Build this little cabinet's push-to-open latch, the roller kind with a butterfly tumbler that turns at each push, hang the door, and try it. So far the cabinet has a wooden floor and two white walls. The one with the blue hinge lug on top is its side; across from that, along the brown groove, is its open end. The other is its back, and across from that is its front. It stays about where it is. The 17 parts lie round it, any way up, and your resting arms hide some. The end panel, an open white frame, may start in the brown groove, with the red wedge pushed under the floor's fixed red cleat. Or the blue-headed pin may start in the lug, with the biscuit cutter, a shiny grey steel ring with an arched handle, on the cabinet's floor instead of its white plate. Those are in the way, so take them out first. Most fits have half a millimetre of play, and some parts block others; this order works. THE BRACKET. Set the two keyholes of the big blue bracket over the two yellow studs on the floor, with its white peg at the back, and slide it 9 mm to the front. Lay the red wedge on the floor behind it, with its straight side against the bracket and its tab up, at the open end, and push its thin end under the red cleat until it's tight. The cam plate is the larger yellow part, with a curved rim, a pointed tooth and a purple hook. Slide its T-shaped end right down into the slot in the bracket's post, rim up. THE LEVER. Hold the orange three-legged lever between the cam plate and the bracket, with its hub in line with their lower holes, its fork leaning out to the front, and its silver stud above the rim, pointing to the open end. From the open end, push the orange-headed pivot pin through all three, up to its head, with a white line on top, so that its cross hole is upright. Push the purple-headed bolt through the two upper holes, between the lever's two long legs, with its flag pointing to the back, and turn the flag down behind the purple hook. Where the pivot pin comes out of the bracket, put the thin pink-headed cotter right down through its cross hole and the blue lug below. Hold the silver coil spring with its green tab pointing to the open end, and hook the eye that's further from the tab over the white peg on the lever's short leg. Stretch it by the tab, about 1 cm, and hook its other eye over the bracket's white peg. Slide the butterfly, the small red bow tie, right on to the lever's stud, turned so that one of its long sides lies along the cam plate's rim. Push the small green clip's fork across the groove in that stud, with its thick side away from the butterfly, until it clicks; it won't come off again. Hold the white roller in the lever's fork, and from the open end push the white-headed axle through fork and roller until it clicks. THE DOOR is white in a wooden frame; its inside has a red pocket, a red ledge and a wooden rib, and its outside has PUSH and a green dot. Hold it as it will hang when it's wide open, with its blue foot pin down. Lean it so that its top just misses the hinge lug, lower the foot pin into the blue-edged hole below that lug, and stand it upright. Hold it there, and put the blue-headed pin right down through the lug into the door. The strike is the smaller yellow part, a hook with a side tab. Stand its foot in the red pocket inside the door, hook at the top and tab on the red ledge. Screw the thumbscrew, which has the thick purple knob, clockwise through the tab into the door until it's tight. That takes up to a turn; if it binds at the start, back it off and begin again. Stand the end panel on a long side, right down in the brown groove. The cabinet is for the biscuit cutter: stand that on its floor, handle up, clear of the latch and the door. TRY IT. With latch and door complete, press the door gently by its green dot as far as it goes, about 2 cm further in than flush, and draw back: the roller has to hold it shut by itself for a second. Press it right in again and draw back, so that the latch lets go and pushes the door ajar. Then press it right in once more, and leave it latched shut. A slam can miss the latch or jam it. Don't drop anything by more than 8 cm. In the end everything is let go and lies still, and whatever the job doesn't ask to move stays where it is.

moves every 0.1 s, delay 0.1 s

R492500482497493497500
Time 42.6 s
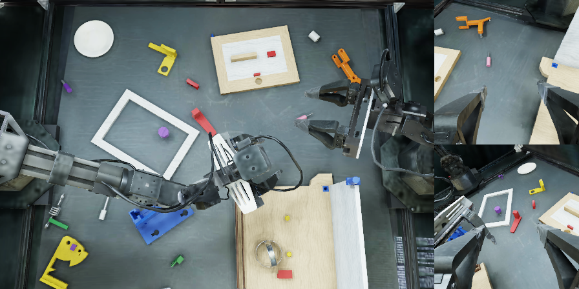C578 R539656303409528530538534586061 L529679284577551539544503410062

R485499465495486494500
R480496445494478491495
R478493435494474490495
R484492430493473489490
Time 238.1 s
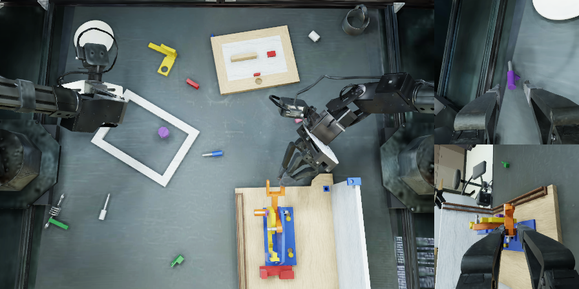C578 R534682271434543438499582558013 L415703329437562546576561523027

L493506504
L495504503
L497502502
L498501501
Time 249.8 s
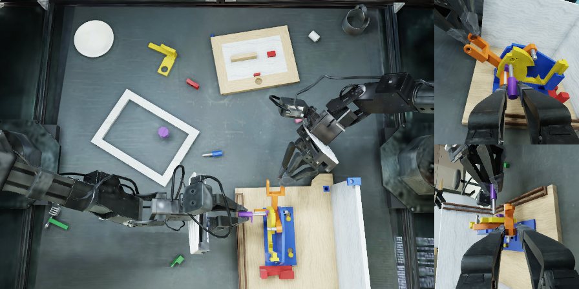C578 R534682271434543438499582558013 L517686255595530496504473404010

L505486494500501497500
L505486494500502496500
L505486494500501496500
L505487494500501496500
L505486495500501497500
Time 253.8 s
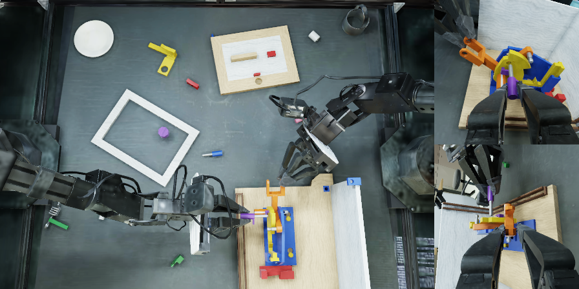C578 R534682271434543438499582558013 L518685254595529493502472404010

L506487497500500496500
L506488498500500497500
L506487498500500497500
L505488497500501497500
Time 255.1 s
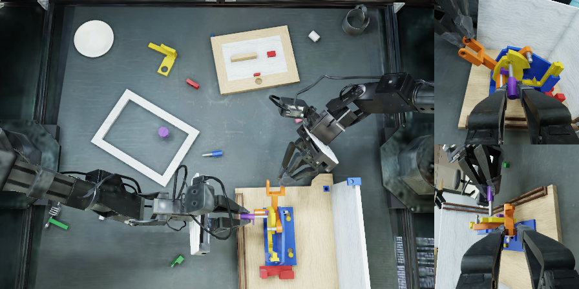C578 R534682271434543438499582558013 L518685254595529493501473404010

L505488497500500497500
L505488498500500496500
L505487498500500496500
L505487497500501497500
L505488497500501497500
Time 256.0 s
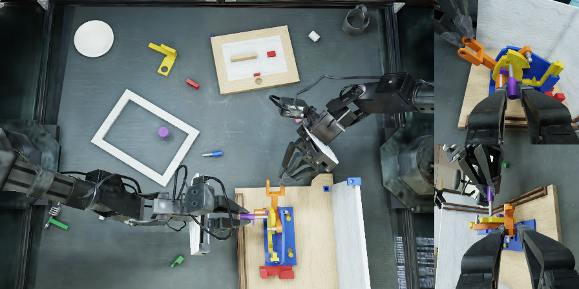C578 R534682271434543438499582558013 L518685254595529493501473404010

L505488498500500497500
L505488498500500496500
L506487498500500496500
L506487498500500496500
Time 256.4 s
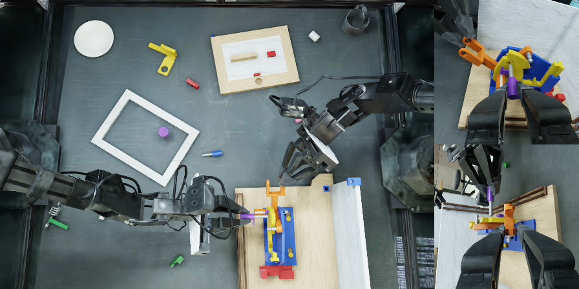C578 R534682271434543438499582558013 L518685254595529493501472404010

L505489498
L505488497500501497500
L505488497
L505489498
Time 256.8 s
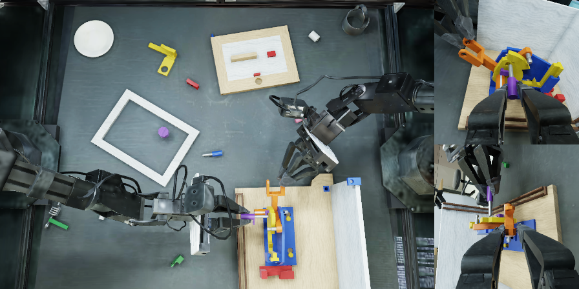C578 R534682271434543438499582558013 L518685254596529493501473404010

L505489499
L505489499
L505488499500500497500
L505488498500500497500
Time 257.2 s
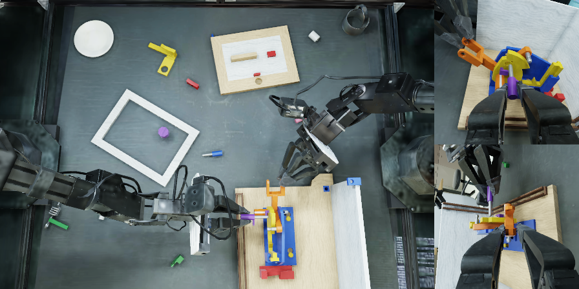C578 R534682271434543438499582558013 L518685254595529492501473404010

L505488498500500497500
L505488498500500497500
L505487498500500497500
L505488498500500497500
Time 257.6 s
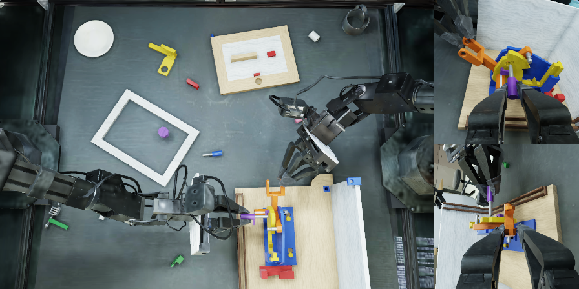C578 R534682271434543438499582558013 L518685254595529493501472404010

L506487498500500497500
L505487498500500496500
L505487497500500496500
L505487497500500496500
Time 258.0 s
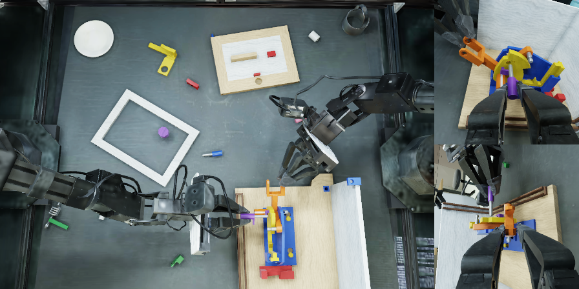C578 R534682271434543438499582558013 L518685254595529493502472404010

L505488497
L505489496
L505488496500501497500
L505489496
L505489497
L505488497500501497500
L505488497
L505488497500500497500
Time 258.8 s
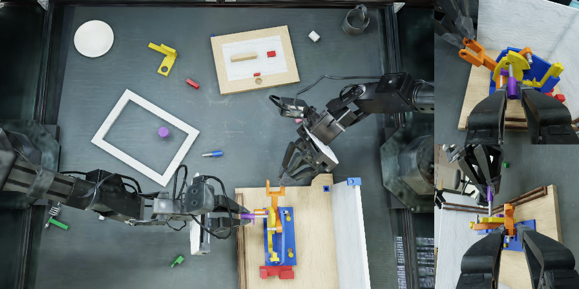C578 R534682271434543438499582558013 L518685254595529493501472404010

L505489498
L505488498500500497500
L505488497501501497500
L505488497501501497500
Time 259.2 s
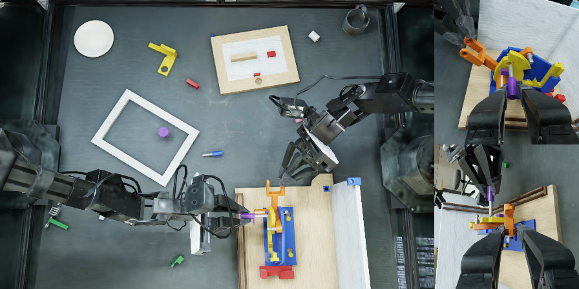C578 R534682271434543438499582558013 L518685254595529493502472404010

L505489498500501497500
L505489499500500497500
L506488499499500497500
L505489500499499497500
L505488500499499497500
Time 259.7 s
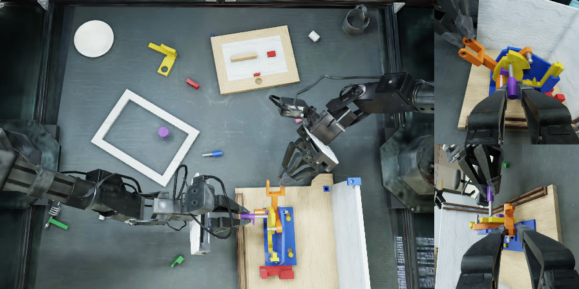C578 R534682271434543438499582558013 L518685254595529493502472404010

L506488500499500497500
L505489499500500497500
L505488499500500496500
L506488498500500497500
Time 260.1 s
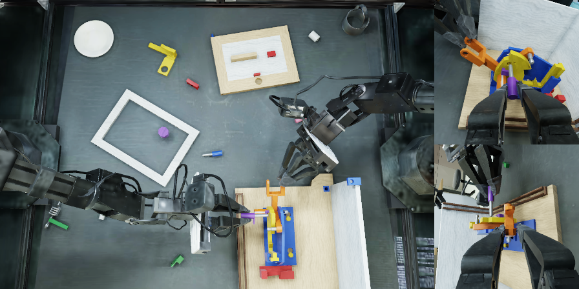C578 R534682271434543438499582558013 L519685255595529493502471404010

L507488498500500497500
L508489498
L508489498500500497500
L508489498500500497500
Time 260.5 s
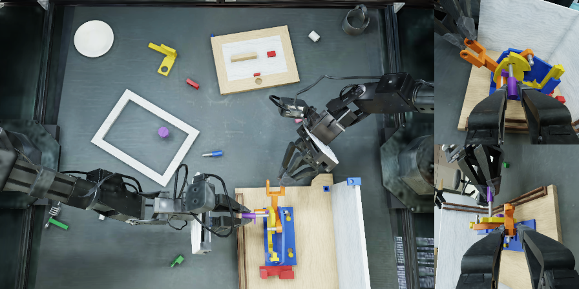C578 R534682271434543438499582558013 L519685255596529493502471404010

L509489499500500497500
L509490499
L509490499
L511488500500500497500
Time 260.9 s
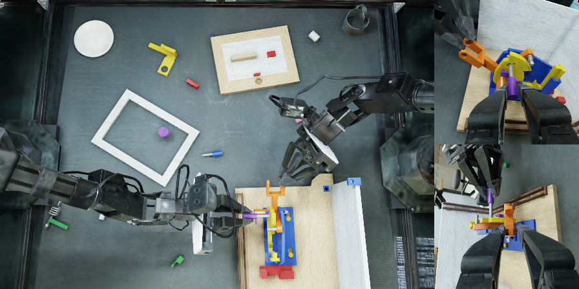C578 R534682271434543438499582558013 L520685255596529493502471404010

L512488498500501497500
L513488498500501497500
L513488498500500497500
L513488497500500497500
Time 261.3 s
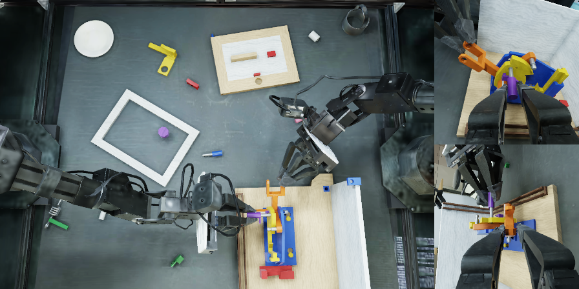C578 R534682271434543438499582558013 L522685255595529493502471404010

L513488498500500496500
L513487498501500496500
L513488498501501497500
L513487497501501497500
